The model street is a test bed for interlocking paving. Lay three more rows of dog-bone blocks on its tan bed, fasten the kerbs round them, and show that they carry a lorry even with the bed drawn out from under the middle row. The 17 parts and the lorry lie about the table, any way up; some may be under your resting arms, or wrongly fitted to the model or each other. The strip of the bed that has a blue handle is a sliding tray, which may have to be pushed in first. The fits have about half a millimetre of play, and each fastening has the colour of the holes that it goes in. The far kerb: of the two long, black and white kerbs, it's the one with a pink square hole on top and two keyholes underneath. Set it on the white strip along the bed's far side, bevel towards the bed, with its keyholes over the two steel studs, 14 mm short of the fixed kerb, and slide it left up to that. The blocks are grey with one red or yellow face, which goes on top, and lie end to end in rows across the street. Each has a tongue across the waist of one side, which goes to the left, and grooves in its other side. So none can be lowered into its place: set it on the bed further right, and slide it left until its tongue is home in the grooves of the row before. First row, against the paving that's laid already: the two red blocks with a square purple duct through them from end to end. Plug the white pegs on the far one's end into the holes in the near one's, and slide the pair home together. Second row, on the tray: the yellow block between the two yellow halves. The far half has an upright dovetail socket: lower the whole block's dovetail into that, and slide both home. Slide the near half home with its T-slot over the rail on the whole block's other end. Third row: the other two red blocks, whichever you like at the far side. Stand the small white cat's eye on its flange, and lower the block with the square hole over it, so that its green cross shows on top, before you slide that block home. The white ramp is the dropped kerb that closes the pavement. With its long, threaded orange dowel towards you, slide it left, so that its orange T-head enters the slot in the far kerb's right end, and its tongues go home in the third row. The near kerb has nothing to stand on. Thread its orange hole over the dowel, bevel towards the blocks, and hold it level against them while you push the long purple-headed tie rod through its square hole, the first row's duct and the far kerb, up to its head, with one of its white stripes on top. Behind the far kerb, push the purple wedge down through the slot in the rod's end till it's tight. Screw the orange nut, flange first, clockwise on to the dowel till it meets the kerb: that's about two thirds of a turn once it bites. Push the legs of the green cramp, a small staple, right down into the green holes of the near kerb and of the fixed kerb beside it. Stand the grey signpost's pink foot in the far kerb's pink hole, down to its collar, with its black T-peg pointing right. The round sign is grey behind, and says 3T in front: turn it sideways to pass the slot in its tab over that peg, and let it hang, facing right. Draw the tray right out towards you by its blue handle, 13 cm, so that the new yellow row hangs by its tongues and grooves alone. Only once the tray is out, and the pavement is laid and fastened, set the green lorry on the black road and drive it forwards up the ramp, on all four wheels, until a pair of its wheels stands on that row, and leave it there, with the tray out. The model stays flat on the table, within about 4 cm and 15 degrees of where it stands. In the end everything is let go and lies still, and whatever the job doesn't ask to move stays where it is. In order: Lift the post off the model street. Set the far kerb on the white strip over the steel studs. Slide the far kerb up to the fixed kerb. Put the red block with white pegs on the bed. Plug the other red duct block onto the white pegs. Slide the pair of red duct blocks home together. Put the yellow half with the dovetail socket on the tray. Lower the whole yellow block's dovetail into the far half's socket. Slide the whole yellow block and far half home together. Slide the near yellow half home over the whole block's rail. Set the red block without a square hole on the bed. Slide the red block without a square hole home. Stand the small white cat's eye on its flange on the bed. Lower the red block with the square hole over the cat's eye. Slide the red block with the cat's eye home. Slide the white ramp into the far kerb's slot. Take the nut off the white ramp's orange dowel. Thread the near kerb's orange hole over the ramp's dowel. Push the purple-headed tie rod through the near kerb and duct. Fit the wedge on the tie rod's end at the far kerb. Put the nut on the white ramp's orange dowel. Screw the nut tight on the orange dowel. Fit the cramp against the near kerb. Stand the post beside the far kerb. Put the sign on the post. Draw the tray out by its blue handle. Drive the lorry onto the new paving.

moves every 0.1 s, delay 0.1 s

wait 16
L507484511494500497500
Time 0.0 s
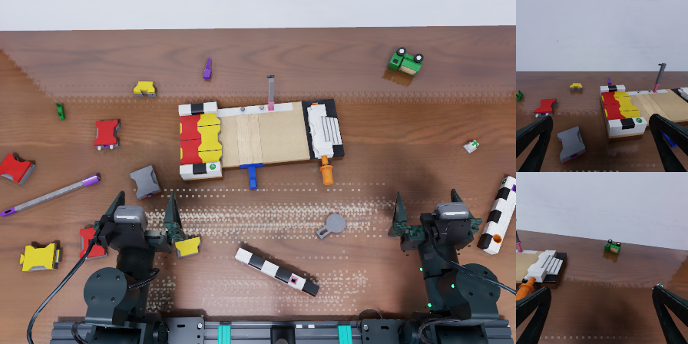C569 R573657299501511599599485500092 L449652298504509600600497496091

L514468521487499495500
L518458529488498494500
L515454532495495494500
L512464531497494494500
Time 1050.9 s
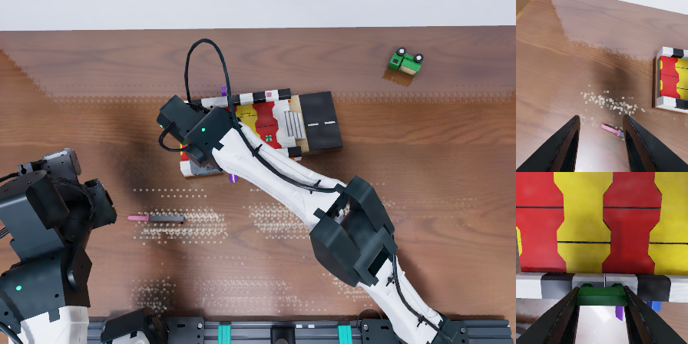C569 R476682325493596529599503515039 L424646299476568569594501533041

R500512500
R500512500
R500512500
R501512500
R500512500
R500512500
R500507500499501500490
R500503500500500500490
R500503500500500500520
R500503500500500500520
R500503500499500500517
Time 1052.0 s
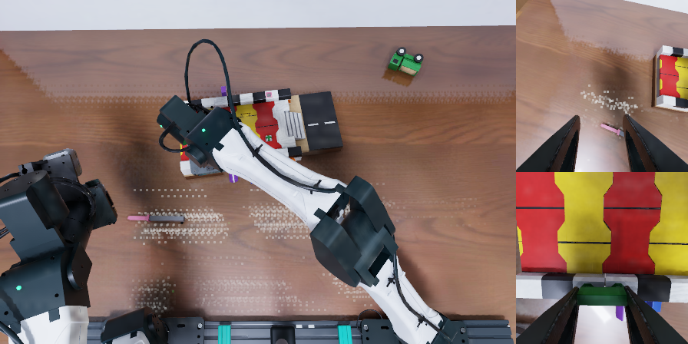C569 R475682326492595529599504516049 L424646299476569569595500532041

R503504498
R503504498
R503504498
R503497498
R503489498
R504482501
R500474507501501501500
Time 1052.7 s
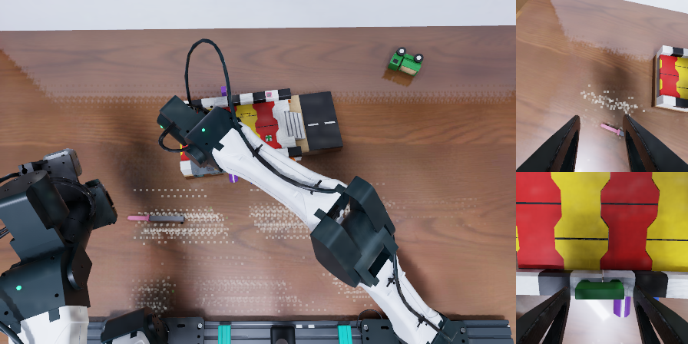C569 R476681324494596528599502516058 L424646299476569569595500532041

R501471511
R503472513
R504485512
R504498510
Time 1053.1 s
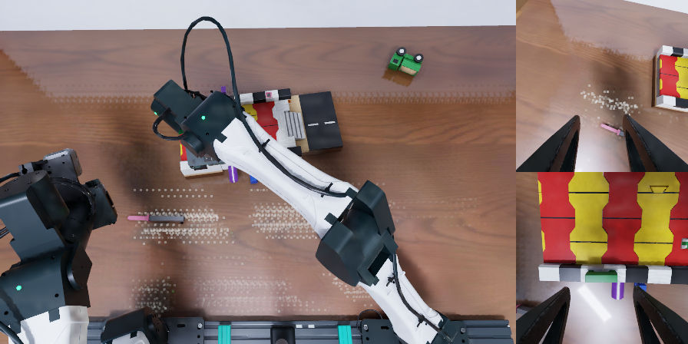C569 R476670326492595530599503516058 L424646299476569569595500532041

R503507505
R501507503
R501506503
R501505503
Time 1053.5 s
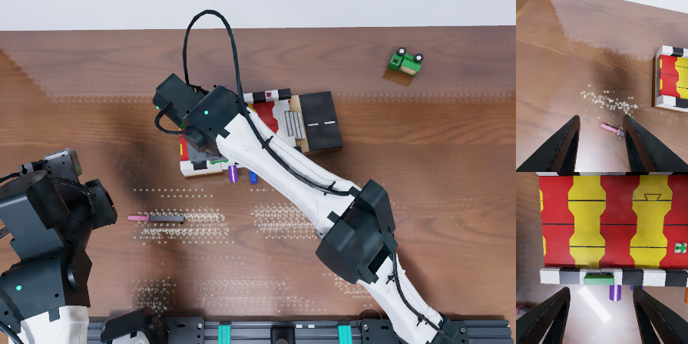C569 R477670327492595530599503515058 L424646299476569569595500532041

R501505503
R501505503
R501505503
R501505503
R501505503
R501504503
R501502503
R501501503
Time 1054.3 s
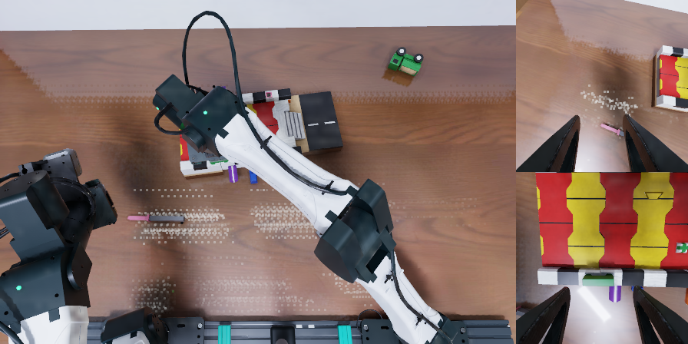C569 R477671327493595529599503515058 L424646299476569569595500532041

R501501503
R501502503
R501502503
R501502503
R501502503
R501502503
R501502503
R501502503
R501502503
R501502502
R500502502
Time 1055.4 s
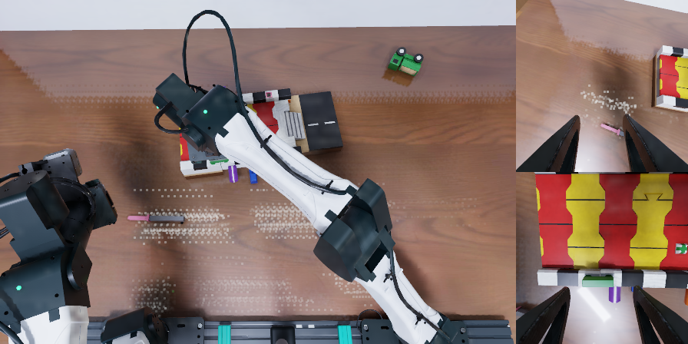C569 R477671327493595529599503515058 L424646299476569569595500532041

R501502501
R504487501498503501500 L503505502496505503500
R508472500497506501500 L507510504491511507500
R504474502499506503500 L507509504492511507500
R509486501499512506500 L508507506492514508500
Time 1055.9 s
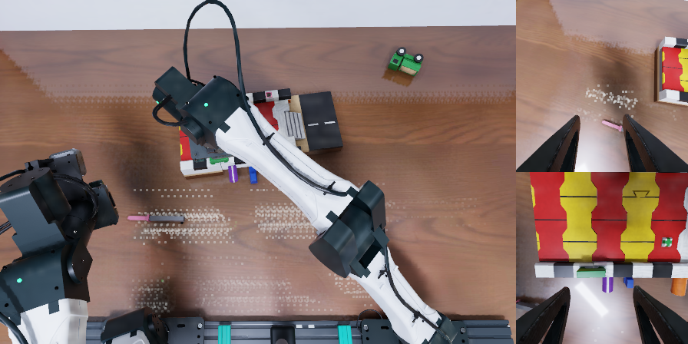C569 R479665327495596527599501514058 L424649300478573565596504528041

R520500494494518505500 L508506506491516510500
R532499486492524505500 L510509507489519511500
R534487484494527509500 L511506508490520512500
R535482480496528510500 L510504508490521513500
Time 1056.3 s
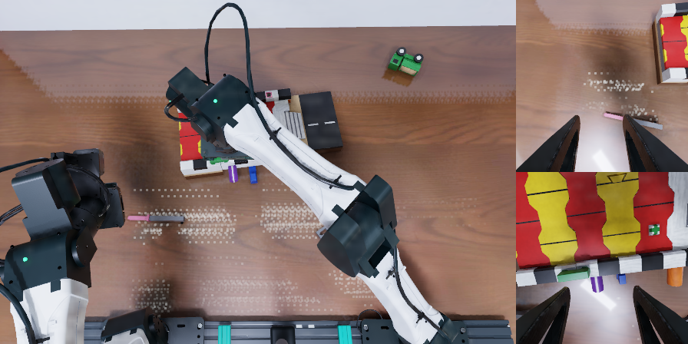C569 R486670325500598522600500498058 L427655300483579558598513512041

R535485476495528510500 L510504507490521513500
R523489481496521508500 L506500506494515510500
R523495480495520507500 L505500506495515510500
R525500477495521506500 L506501506494516510500
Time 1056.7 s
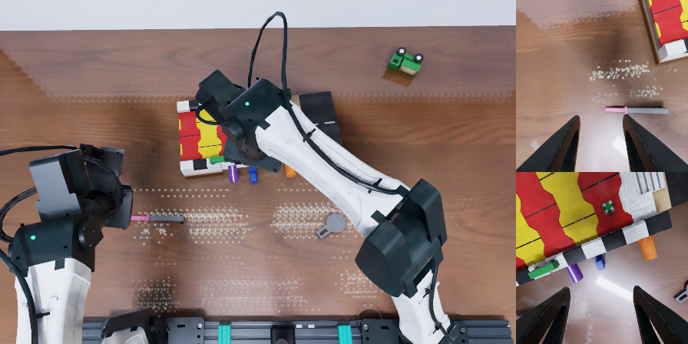C569 R497668320500598518597505475058 L430659301486584552597521492041

R524498478495518505500 L506500506494515508500
R525496478497519506488 L506501506494515508500
R526499476497520507488 L507500507495516508500
R526500475496519506494 L507501506495515508500
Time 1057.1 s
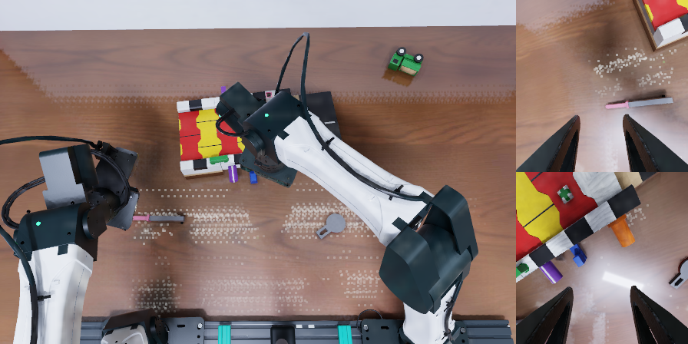C569 R505672313501599513591504459049 L432662301487588546594526476041

R526501474496520505500 L507501505495515508500
R527504472496520505500 L507501505494516508500
R527505471496520505500 L507501506495515507500
R527506471496520505500 L507502506495516507500
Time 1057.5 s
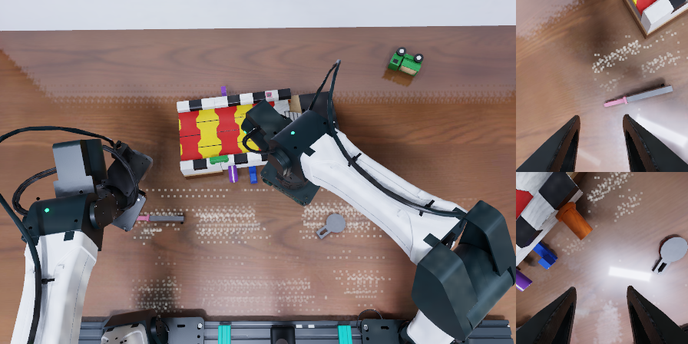C569 R515675305502600509582503443047 L434665301489591540588528461041

R526508470496520504500 L507502505495516507500
R527510468496520504500 L507502505494516507500
R526511467496520504500 L507502505494516507500
R526512467496520504500 L507502505495517507500
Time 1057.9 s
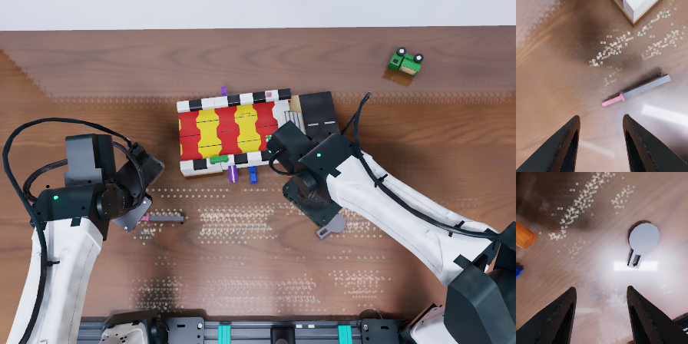C569 R524680296502600504571501429047 L436668301490594533579528446041

R525512467496520503500 L508502505495517506500
R516507477497515503500 L509504505493519507500
R507502487498510503500 L510506505492521507500
R501498494500506504500 L510507504491523507500
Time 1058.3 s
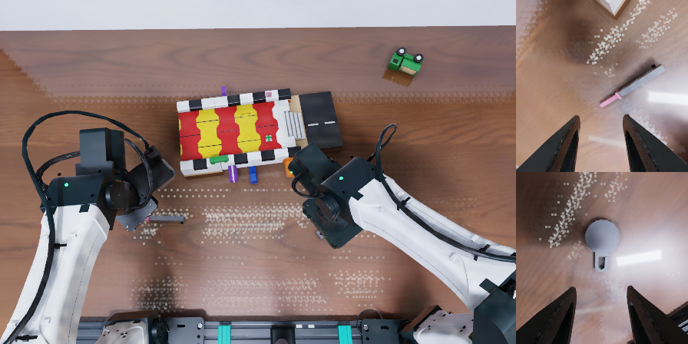C569 R531684288503600501559499420047 L438671301491596526568526431041

R500498495500504503500 L510507503491524507500
R500498495500503503500 L510507503491525507500
R500498495500503503500 L510507503491525507500
R500498495499503503500 L510507502491525506500
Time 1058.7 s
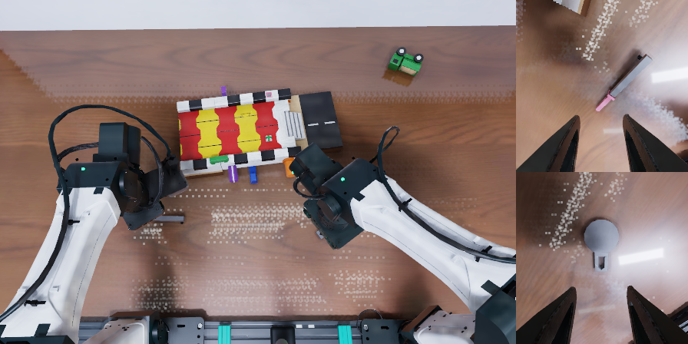C569 R531684288502600501558500418047 L441676300490598516549519415041

R501498495499503502500 L510507502491525506500
R501498495499503502500 L507503503495519504500
R501498495500503502500 L506503503495517504500
R500498495500503502500 L506502503495517503500
